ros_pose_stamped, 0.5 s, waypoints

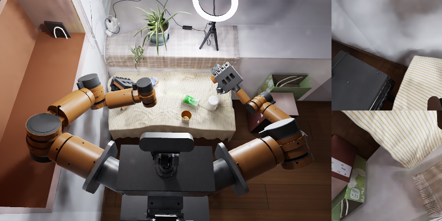R 603 -358 167, 49 -19 -85, -87 -6 -49, 62, tips -93 -69 153, -116 -140 152, -91 -157 150, -37 -90 43, -19 -109 34. L 426 268 172, -50 22 -84, 35 94 3, 116, tips -95 58 161, -153 182 143, -128 202 140, -37 90 42, -19 109 34. Camera -221 3 1391, 42 0 -91, 1 -100 1
right_pose: {position: {x: 0.6033, y: -0.3583, z: 0.1673}, orientation: {x: -0.685, y: 0.675, z: -0.251, w: 0.109}}
right_gripper: {position: 0.0623}
right_thumb: {thumb_x: -0.0933, thumb_y: -0.0686, thumb_z: 0.1535}
right_index: {index_x: -0.1165, index_y: -0.1400, index_z: 0.1517}
right_middle: {middle_x: -0.0911, middle_y: -0.1575, middle_z: 0.1498}
right_ring: {ring_x: -0.0371, ring_y: -0.0901, ring_z: 0.0427}
right_little: {little_x: -0.0193, little_y: -0.1092, little_z: 0.0339}
left_pose: {position: {x: 0.4263, y: 0.2679, z: 0.1718}, orientation: {x: -0.167, y: -0.944, z: -0.067, w: 0.276}}
left_gripper: {position: 0.1163}
left_thumb: {thumb_x: -0.0951, thumb_y: 0.0579, thumb_z: 0.1609}
left_index: {index_x: -0.1529, index_y: 0.1815, index_z: 0.1428}
left_middle: {middle_x: -0.1278, middle_y: 0.2023, middle_z: 0.1402}
left_ring: {ring_x: -0.0371, ring_y: 0.0904, ring_z: 0.0417}
left_little: {little_x: -0.0187, little_y: 0.1090, little_z: 0.0337}

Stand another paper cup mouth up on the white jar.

right_pose: {position: {x: 0.5272, y: -0.3437, z: 0.1965}, orientation: {x: -0.725, y: 0.436, z: -0.513, w: 0.144}}
right_gripper: {position: 0.0609}
right_thumb: {thumb_x: -0.0932, thumb_y: -0.0689, thumb_z: 0.1533}
right_index: {index_x: -0.1164, index_y: -0.1399, index_z: 0.1517}
right_middle: {middle_x: -0.0908, middle_y: -0.1571, middle_z: 0.1498}
right_ring: {ring_x: -0.0372, ring_y: -0.0901, ring_z: 0.0426}
right_little: {little_x: -0.0192, little_y: -0.1093, little_z: 0.0344}
left_pose: {position: {x: 0.4261, y: 0.2678, z: 0.1716}, orientation: {x: -0.167, y: -0.944, z: -0.067, w: 0.277}}
left_gripper: {position: 0.1162}
left_thumb: {thumb_x: -0.0948, thumb_y: 0.0577, thumb_z: 0.1610}
left_index: {index_x: -0.1531, index_y: 0.1818, index_z: 0.1426}
left_middle: {middle_x: -0.1284, middle_y: 0.2028, middle_z: 0.1398}
left_ring: {ring_x: -0.0371, ring_y: 0.0907, ring_z: 0.0421}
left_little: {little_x: -0.0187, little_y: 0.1090, little_z: 0.0336}
